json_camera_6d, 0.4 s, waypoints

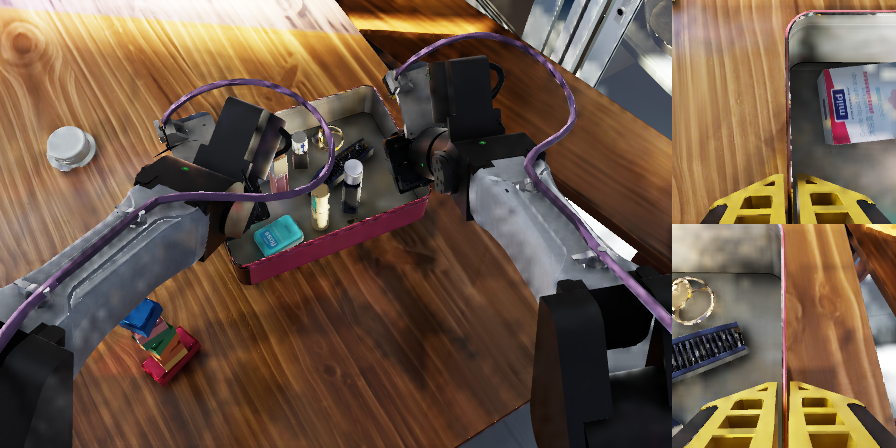R 85 -94 846, -27 -18 95, 92 -35 20, 2. L -148 -26 807, -24 -7 97, 92 -35 20, 2. Camera 802, 0 -44 -90
{"right": {"position": [0.085, -0.094, 0.846], "rotation": [-0.294, -0.919, -0.262, 0.916, -0.349, 0.196], "gripper": 0.002}, "left": {"position": [-0.148, -0.026, 0.807], "rotation": [-0.323, -0.934, -0.152, 0.915, -0.349, 0.201], "gripper": 0.002}}

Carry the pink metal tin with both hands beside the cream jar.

{"right": {"position": [0.015, -0.106, 0.866], "rotation": [-0.226, -0.949, -0.219, 0.957, -0.258, 0.132], "gripper": 0.000}, "left": {"position": [-0.225, -0.056, 0.840], "rotation": [-0.237, -0.964, -0.123, 0.959, -0.252, 0.132], "gripper": 0.000}}
